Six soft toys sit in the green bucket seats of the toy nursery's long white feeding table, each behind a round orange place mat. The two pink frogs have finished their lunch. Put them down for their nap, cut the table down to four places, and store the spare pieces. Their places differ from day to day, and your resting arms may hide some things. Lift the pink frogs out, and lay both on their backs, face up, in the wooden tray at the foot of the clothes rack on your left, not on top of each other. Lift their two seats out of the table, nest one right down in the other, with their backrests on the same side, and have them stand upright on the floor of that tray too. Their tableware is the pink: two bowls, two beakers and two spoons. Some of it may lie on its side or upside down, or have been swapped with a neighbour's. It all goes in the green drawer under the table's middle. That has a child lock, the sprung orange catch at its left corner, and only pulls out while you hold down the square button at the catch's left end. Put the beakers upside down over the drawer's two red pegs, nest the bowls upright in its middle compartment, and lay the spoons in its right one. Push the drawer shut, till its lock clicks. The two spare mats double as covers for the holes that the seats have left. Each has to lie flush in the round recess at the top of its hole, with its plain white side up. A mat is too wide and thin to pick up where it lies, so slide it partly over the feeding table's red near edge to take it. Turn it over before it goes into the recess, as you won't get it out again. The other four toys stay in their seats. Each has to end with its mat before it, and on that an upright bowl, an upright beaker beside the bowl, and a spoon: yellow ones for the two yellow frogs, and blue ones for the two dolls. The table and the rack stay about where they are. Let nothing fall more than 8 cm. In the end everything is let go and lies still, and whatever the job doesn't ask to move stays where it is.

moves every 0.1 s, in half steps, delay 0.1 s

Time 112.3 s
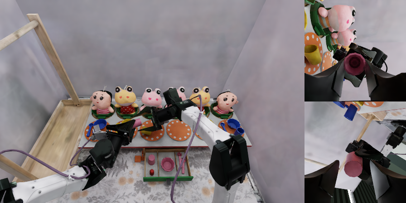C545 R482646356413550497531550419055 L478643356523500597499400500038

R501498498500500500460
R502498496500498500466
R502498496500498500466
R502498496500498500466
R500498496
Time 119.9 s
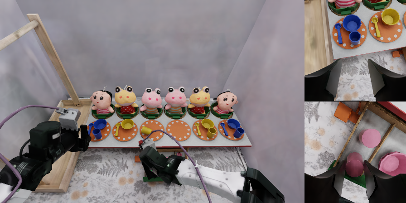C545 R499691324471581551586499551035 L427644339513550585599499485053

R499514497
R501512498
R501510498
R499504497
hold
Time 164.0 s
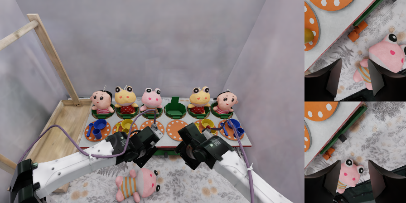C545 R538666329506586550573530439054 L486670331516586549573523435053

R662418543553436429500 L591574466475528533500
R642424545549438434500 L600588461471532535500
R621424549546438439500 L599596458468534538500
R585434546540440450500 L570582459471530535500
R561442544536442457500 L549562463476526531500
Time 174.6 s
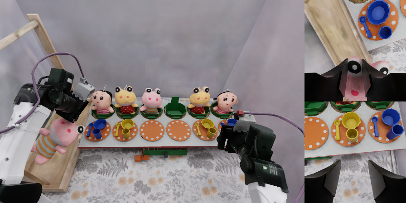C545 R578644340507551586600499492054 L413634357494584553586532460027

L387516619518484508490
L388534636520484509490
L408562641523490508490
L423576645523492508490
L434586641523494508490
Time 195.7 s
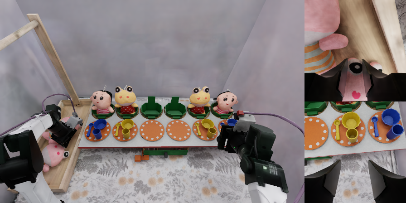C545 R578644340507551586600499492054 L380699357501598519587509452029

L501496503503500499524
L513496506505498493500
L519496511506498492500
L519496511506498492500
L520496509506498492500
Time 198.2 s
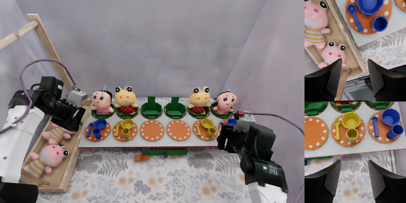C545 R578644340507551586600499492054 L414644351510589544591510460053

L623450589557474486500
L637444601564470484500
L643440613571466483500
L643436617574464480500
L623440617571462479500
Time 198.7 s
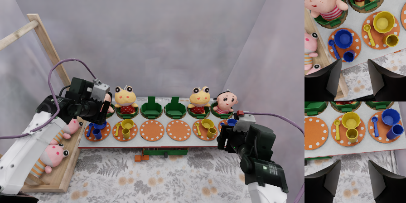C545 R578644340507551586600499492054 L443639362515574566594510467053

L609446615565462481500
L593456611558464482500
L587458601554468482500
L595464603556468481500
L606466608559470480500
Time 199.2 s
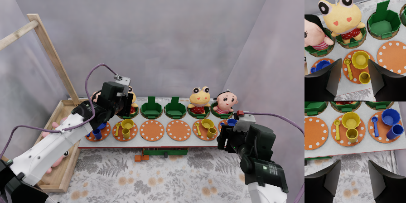C545 R578644340507551586600499492054 L466636376513551585598509480053

L617488621560470478500
L621506632561470476500
L600520636556472477500
L583526630554474478500
L554518611546478479500
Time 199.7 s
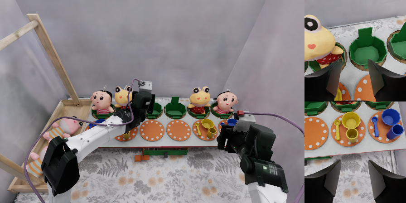C545 R578644340507551586600499492054 L490650395508532594599507490053

L538508597541482481500
L524494576536484483500
L514482563531486485500
L503468543526488490500
L496458529521488492500
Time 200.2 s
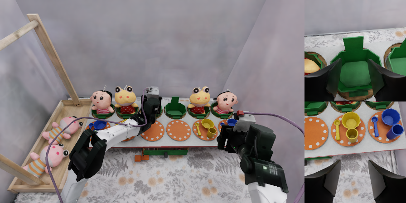C545 R578644340507551586600499492054 L499663409506521598600502494053

L490454522518488493500
L489454519518488495500
L488460519516488494500
L486466516515488496500
L489472515512490497500
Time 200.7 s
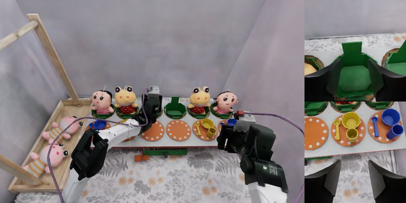C545 R578644340507551586600499492054 L499661410505517598600500495053

L491482511510494498500
L495494507
L497502503
L497506501
L497508501
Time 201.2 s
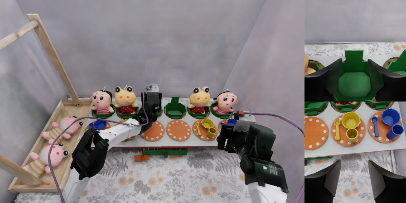C545 R578644340507551586600499492054 L498657412502511599600498499053

L498510499
L498510499
L501510498
L501510498
L502510496
L501510498
L502518510497498503513
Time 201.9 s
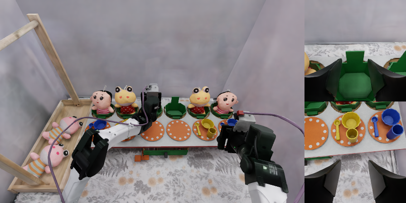C545 R578644340507551586600499492054 L498657412501511599600498499053

L501526522497494503513
L501528533497492501509
L500520539497492501500
L496504535500492500500
L494488533502492496500
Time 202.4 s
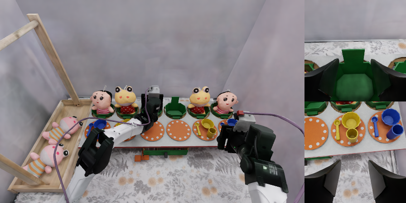C545 R578644340507551586600499492054 L499664417500513599600500500065

L494484528503494497500
L496486524
L495490515
L496490509
L498486504
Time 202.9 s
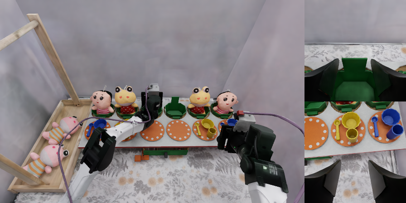C545 R578644340507551586600499492054 L498665421498513599600500503065

L501480503
L501480503
L501480503
L499484502
L498492499
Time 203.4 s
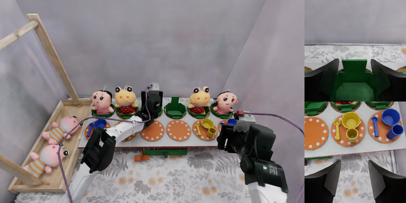C545 R578644340507551586600499492054 L498663422497512599600499503065

hold
hold
hold
hold
L500500500498500499460
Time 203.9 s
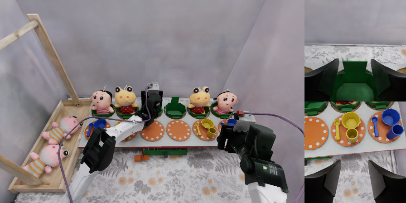C545 R578644340507551586600499492054 L498663422497512599600499503065

L500500500498500499460
L503500499500500500460
L502498501501500498460
L502498501501500498460
L502498501501500498460
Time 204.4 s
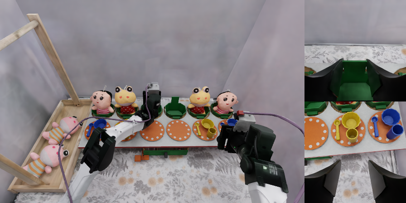C545 R578644340507551586600499492054 L498663422497512599600500503046

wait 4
L500472500
L501444498
L501408498
L499376497
L497364497507502499490
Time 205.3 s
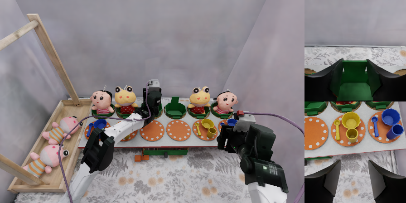C545 R578644340507551586600499492054 L498656422496513599600499504046

L496372494510502502490
L495390491519500506490
L497400492528500510490
L494394480534500513490
L488362468542500510490
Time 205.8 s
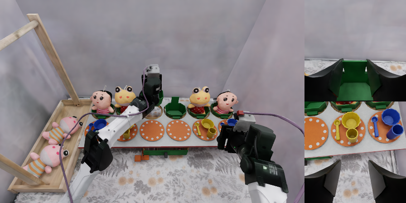C545 R578644340507551586600499492054 L497633422496502600600497504046

L470334428535500504490
L454290386531500498490
L432258352528502491490
L418242338528504486490
L383288355521506487490
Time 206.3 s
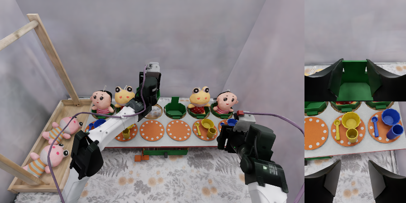C545 R578644340507551586600499492054 L492618412496495600600505504046

L357358383510506493490
L352446424497506501490
L357500462491508505490
L379530486489512506490
L405540493489516506490
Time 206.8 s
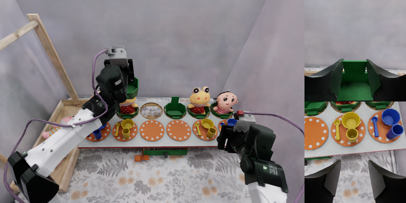C545 R578644340507551586600499492054 L463594393493489599600499507046

L412534492492522503490
L403526488494522499490
L377524487496522498490
L361522489497522497490
L356530494496524498490
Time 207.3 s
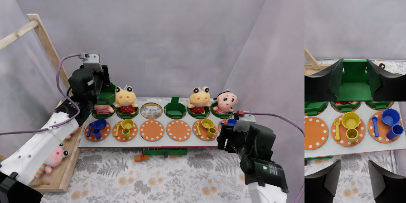C545 R578644340507551586600499492054 L437605395494500600600501506046

L363536499496528498490
L388540501496530500490
L410540502497532501490
L432530505500530500490
L442534512499530502490
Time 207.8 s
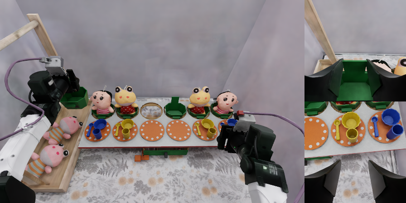C545 R578644340507551586600499492054 L403613396497506600600500503046

L430548524499526502490
L416552533498524504490
L400558548502522505490
L395558561506522507490
L411560583510524511490
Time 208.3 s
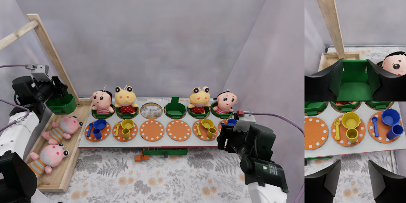C545 R578644340507551586600499492054 L382630402502517599600494498046

L429564598514522513490
L455566612516522514490
L471566616518518514490
L481552608520516513490
L485540598520514513490
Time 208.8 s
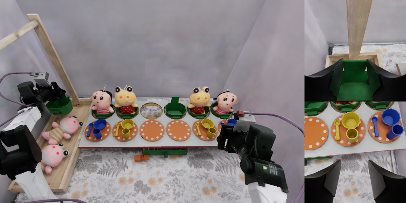C545 R578644340507551586600499492054 L365655421507521598600492494046

L497522573522512514490
L507510553522512514490
L518506530520512513490
L521502522520512513490
L523514517519512512490
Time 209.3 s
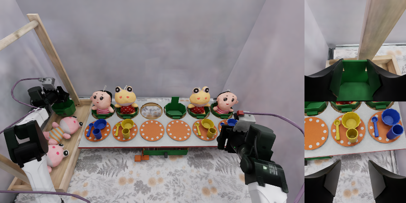C545 R578644340507551586600499492054 L360670431507520598600493494046

L523532512517512512490
L525546507513512510490
L526552505509512508490
L527530503509512508490
L526502505511512509490
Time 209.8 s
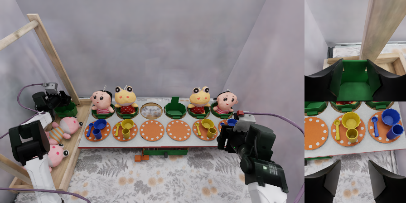C545 R578644340507551586600499492054 L360678433507517598600495493046

L526498500509512508490
L526498500508510508490
L526498500508512508490
L526498500508510508490
L523498502506510507490
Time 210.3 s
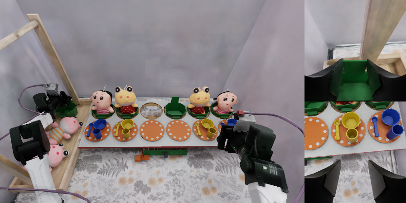C545 R578644340507551586600499492054 L360678433508514599600497492046

L519498502503508503490
L514498502
L506498501
hold
L495498498
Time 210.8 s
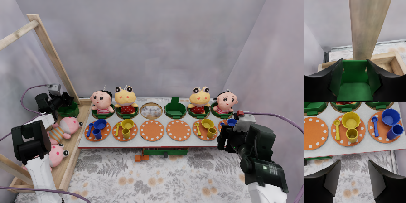C545 R578644340507551586600499492054 L364678433513512598599499487046

L495498498
L495498498
L494498499
L495498498
L495498498
L495498498
L495498498
R486504527500500500513 L496498498500498500519
R470508553502500501513 L496498498500498500518
R448512593504498500509 L498498499500498500518
R436516625506500501500 L497496501
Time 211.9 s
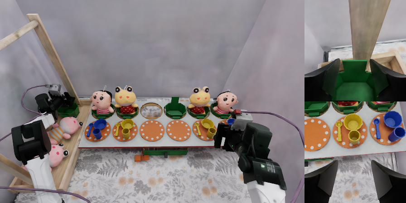C545 R575645343505551586600499495066 L364678433513513598599499487062

R434516646510504502500 L497466492
R433506658516506503500 L495438482
R432488665523508503500 L495412452
R427466671530506502500 L496386429
R424464674530504502500 L522378394497500503500
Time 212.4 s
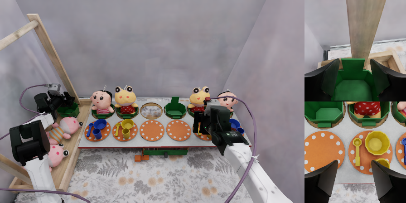C545 R560656369501555583600498500066 L365675430513514598599498488063

R421472671527504503500 L548384375492502503500
R423480661524504504500 L583412366486504503500
R425482651522502505500 L597432368481504503500
R434480630520502504500 L594462386479504502500
R441478614517502505500 L589486401476504500500
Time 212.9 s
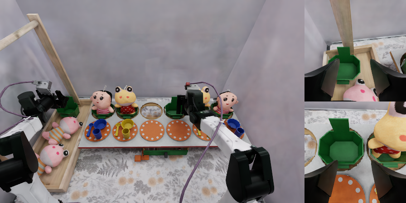C545 R545658400500548588600497502066 L374652406511516598599501489063

R453478587515502505500 L571504418477502498500
R461480568512502503500 L558514427475500498500
R476482540510502502500 L566512415475500498500
R486482522507502503500 L578504401474500500500
R492484509505502502500 L589500386474500500500
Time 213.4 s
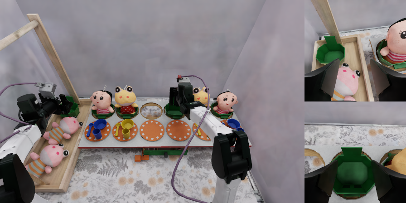C545 R538659414499544590600498502066 L388648390513525596599500487063

R492482508505502502500 L590494384476500500500
R492482508505502502500 L574504397476498500500
R492482508505502502500 L561522411472498499500
R492484508505502502500 L557534416470496498500
R491490505 L560540413469496497500
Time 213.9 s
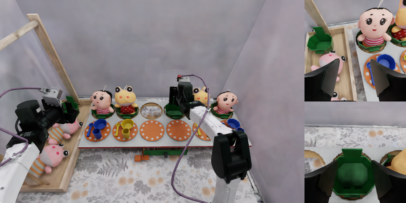C545 R538657414499542591600498501066 L404640371514530595599502485063

R495498502 L576536391466496498500
L587528377468496499500
R502504501 L582528377468494499500
L571538383466492498500
L545548408466488498500
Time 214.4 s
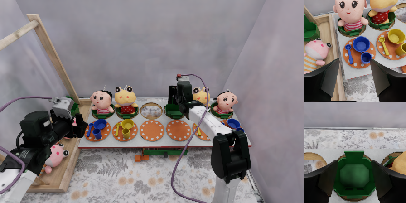C545 R537656415499541591600499501066 L422638351518537591598502480063

L529552430468486499500
L508546458474486500500
L497536477480486500500
L490528489485488500500
L493526495487492501500
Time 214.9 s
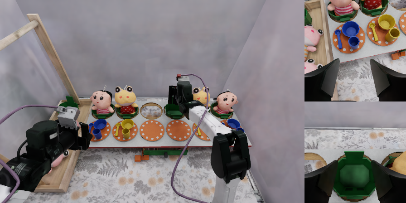C545 R537656415499541591600499501066 L428641340516546588598500482063

L498522495487496499500
L499520497489496500500
L501518498489498500500
L501510498494498499500
L502506501
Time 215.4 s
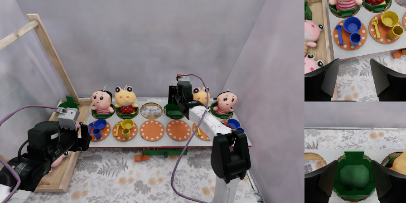C545 R537656415499541591600499501066 L427644339513549586599499485063

hold
L502494501
L502492501
L502490501
L499490502
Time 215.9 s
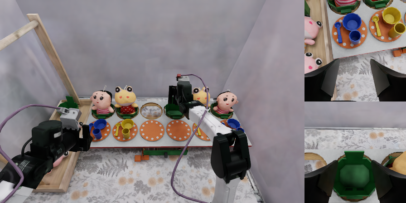C545 R537656415499541591600499501066 L427646339513552585599499485063

L499492502
L499492502
L499492502
R499514513 L499492502
R500528526 L499492502
R498538539 L499492502
R496536544 L499492502
R498514545 L499494502
R500494544507500503500
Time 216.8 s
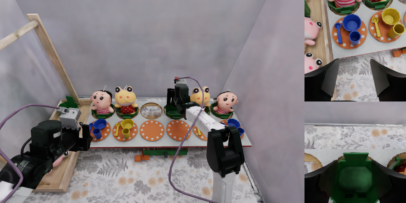C545 R535665419500544590600498501066 L427645339513551585599499485063

R503480532507500503500
R504478521507500503500
R502480510
R500482509
R501484507
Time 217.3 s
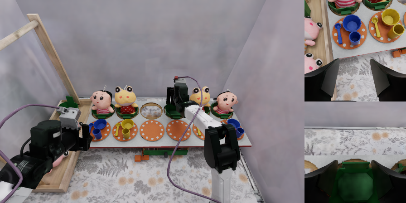C545 R536666423500543590600499501066 L428644339513551585599499485063

R501484507
R501486507
R502488505
R501492503
hold
hold
